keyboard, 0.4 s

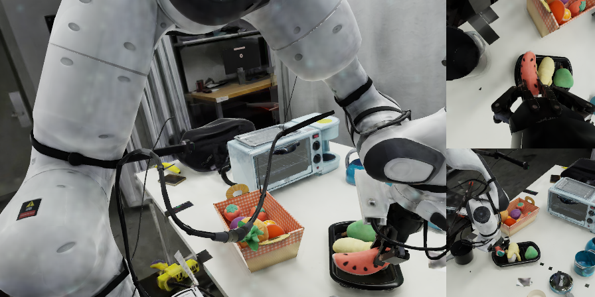R 253 494 551, -27 92 29, 28 -21 94, 33. Camera 589, -6 33 94, 98 18 0

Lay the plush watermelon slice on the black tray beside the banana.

> f2 x33
